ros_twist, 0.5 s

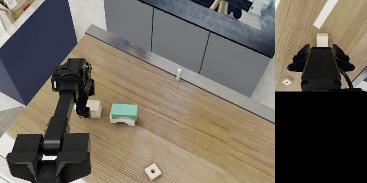R 319 178 56, 2 2 -100, 92 39 2, 56. Camera 7 -125 841, 44 24 -87, 47 -88 0

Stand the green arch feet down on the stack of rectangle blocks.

twist: {linear: {x: 0.022, y: -0.086, z: 0.043}, angular: {x: -0.02, y: 0.02, z: 0.07}}
gripper: {position: 0.056}
